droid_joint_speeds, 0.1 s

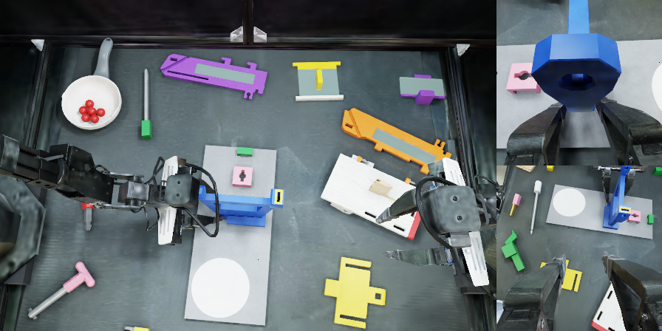R joints 14 -49 49 -11 42 12, -43 -199 250, -6 74 -67, 99 12 5, 38. L joints 10 16 53 11 -34 -2, 50 49 27, 2 -82 -58, -100 0 -4, 29. Camera -173 -23 868, 35 2 -94, 2 -100 -1

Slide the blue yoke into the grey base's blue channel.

[0.59, 0.81, -0.10, 0.17, 0.01, -0.11, 0.40, 0.05, -0.42, 0.33, 0.11, 0.06, -0.07, 0.51]
